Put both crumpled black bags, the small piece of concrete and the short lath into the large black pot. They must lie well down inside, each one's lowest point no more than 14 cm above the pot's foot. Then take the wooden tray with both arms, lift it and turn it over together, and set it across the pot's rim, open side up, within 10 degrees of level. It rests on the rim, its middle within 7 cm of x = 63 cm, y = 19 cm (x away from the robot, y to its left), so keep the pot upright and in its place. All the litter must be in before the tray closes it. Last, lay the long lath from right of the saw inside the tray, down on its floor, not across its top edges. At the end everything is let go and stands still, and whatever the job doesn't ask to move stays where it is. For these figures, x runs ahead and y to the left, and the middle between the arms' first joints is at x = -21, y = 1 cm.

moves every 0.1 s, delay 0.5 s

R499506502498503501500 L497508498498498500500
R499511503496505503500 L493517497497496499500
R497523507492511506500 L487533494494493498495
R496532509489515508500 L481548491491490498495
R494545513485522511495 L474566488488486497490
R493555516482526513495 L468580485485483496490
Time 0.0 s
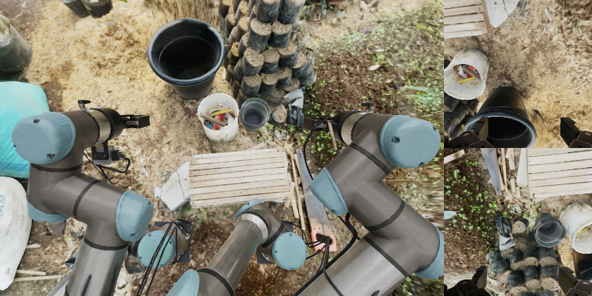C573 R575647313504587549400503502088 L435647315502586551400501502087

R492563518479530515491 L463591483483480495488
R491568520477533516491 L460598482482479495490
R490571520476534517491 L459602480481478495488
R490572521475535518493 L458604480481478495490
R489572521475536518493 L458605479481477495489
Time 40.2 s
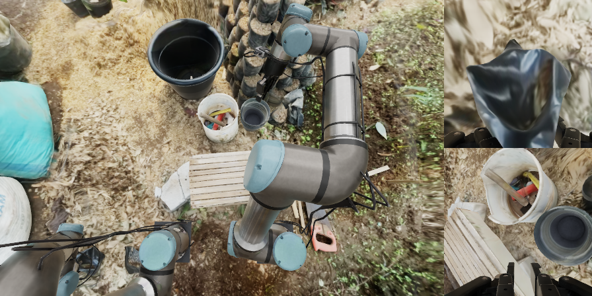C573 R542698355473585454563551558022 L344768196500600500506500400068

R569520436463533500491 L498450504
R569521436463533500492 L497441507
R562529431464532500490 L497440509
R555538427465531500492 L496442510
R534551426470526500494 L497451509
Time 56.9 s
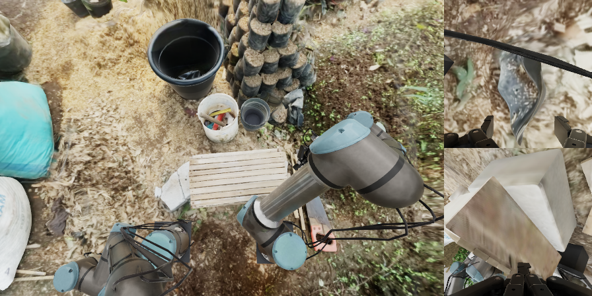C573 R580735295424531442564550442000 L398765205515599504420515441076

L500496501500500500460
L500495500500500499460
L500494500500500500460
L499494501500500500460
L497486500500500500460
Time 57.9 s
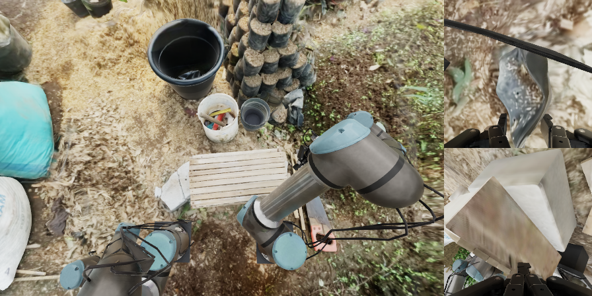C573 R580735295424531442564550442000 L399767205515599504421515441045

L487439508
L490447508
L493463506
L496476504
L497486503
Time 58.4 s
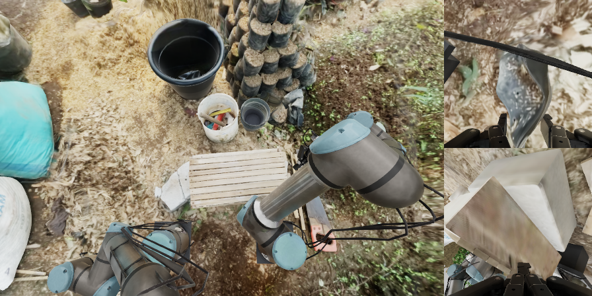C573 R580735295424531442564550442000 L396754206515599504421515441045

L498493502
L499496501
L499498501
hold
hold
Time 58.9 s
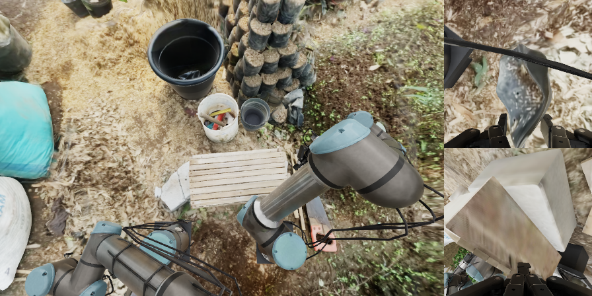C573 R580735295424531442564550442000 L394742207515599504421515441045

hold
hold
hold
L499493505
L498486510
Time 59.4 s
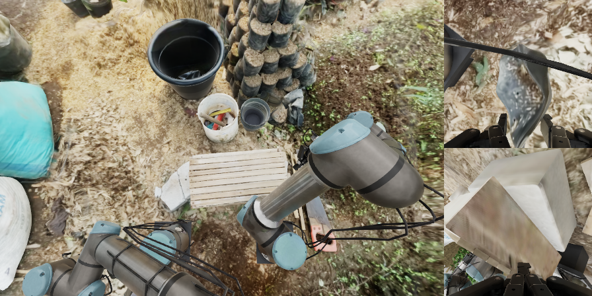C573 R580735295424531442564550442000 L393741208515599504421515441045

L496471521
L495459530
L492446545
L491436557
L490432569
L490431578
L491435587
L491440593
L492447599
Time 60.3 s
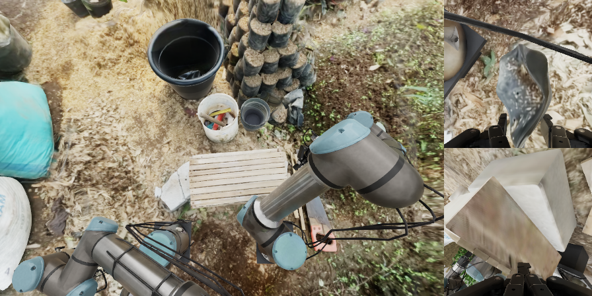C573 R580735295424531442564550442000 L391730216515599504421515441045

L493452602
L496456605
L498459606
L502461608
L505463608500500501490
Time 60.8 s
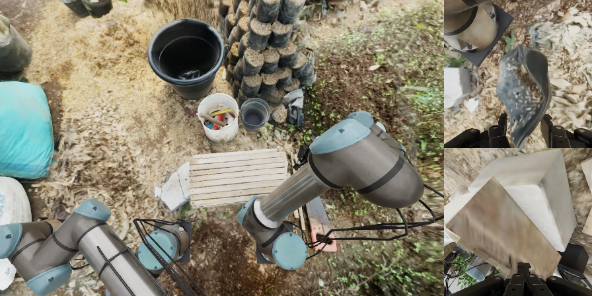C573 R580735295424531442564550442000 L388712238515599504421515441045

L509466609
L513468610501501501490
L518471609501501502490
L522473609
L527475609502501502490
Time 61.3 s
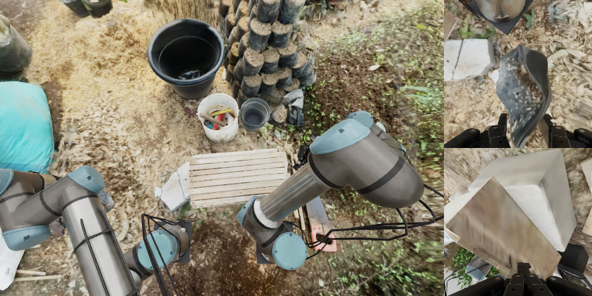C573 R580735295424531442564550442000 L386697272515599504421515441045

L530477608502501502490
L535480607502501502490
L539482606502502503490
L544485605502502503490
L547487604503502503490
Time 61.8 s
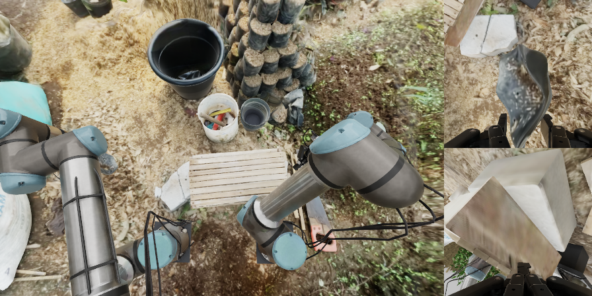C573 R580735295424531442564550442000 L391688305514599505420514442045

L552490602503502503490
L555493601503502504490
L558495599503502504490
L560496598503502504490
L561497597503502504490
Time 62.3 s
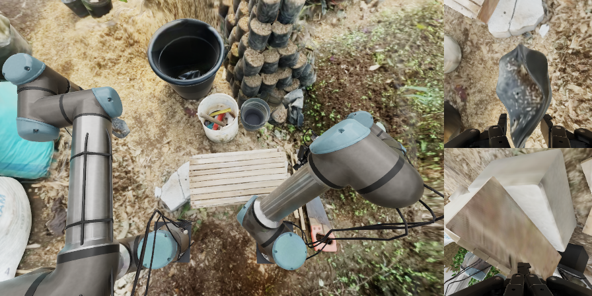C573 R580735295424531442564550442000 L402682337511599507419513443045

L562497596503502504490
L563498596503502504490
L563498596503502504490
L563500596502502504490
L563501595502502504490
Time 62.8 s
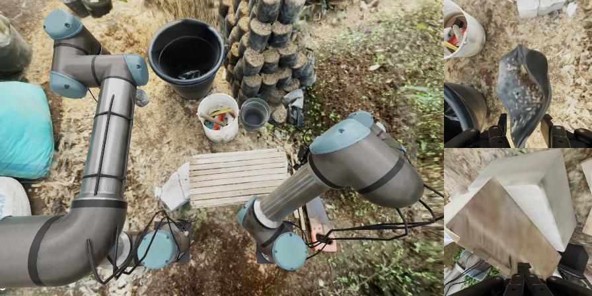C573 R580735295424531442564550442000 L418680366507599510417512446045

L562512593501502503490
L560523591501502503490
L554545580499502502490
L549563571497502501490
L539583554495501499490
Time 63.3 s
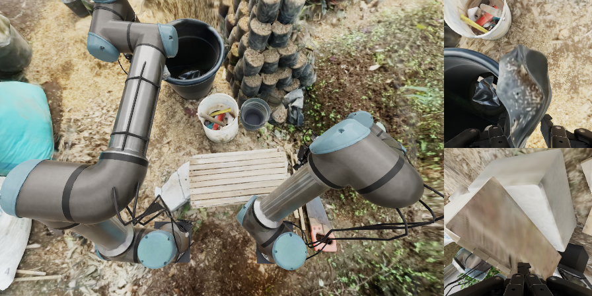C573 R580735295424531442564550442000 L437679396504599513415510448045

L531596541493501498490
L523605529493501497490
L519610521493500497490
L515610515494500496490
L513611510496500496490
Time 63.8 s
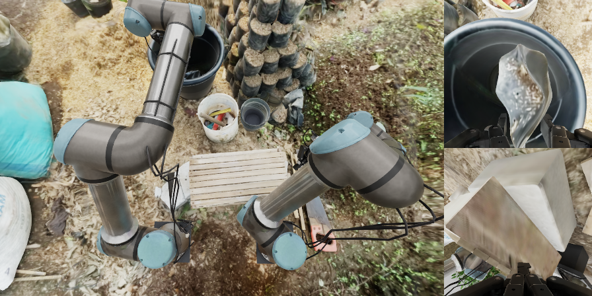C573 R580735295424531442564550442000 L453690420502599512414508449045

L511601506498500496490
L509591503499500496490
L507573501
L505559500
L503545499
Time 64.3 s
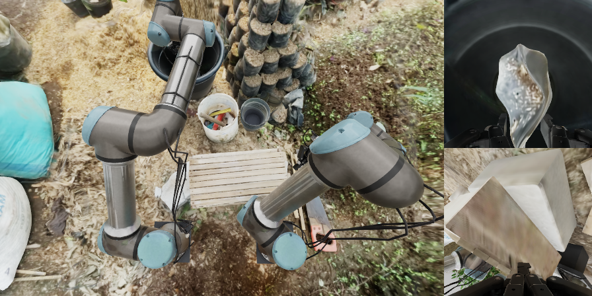C573 R580735295424531442564550442000 L460720428505600506414507449045

L502535499
L501525499500500500540
L500517499500500500540
L500511499500500500540
L500508499500500500540
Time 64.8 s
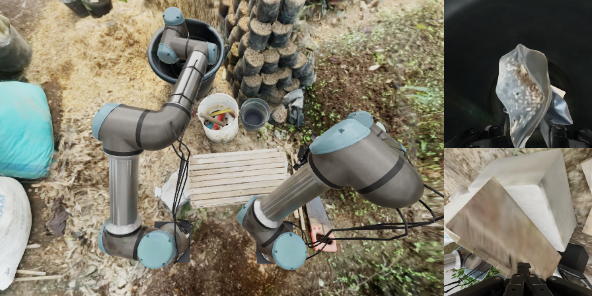C573 R580735295424531442564550442000 L462743429509600505414510449045

L499505499500500500540
L499505499499500500525
L499504499499500500510
L499503499
hold
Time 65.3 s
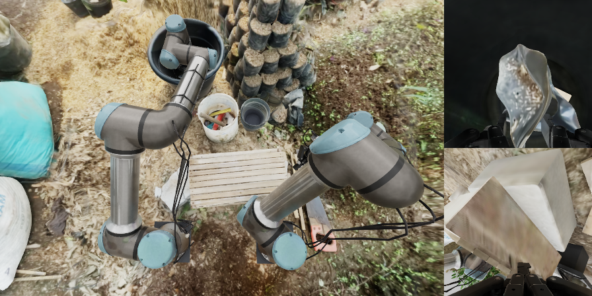C573 R580735295424531442564550442000 L463748429509599505414510449062

hold
hold
hold
hold
hold
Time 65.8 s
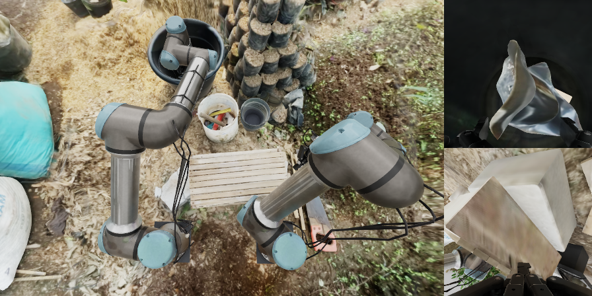C573 R580735295424531442564550442000 L463750429509600505414510449087

hold
L501490499499500501500
L501481498497500503500
L500463496493500505500
L500446494490500507500
L495426490491500507500
L491413486493500507500
L484404481499500505500
L479394480505500504500
L475391476509502502500
